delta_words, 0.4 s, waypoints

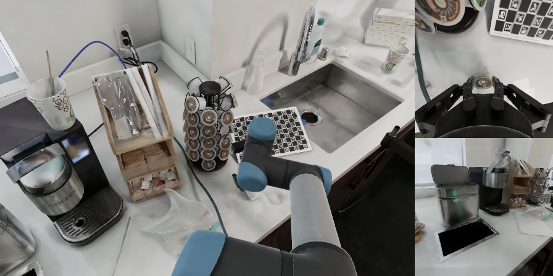R 143 851 543, -1 100 3, 93 0 36, 46. Camera 886, 0 75 67, 100 0 0

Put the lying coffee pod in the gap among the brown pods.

R right 15 up 35 near 10 tipaway 23 ccw 1 tipleft 9 close 21
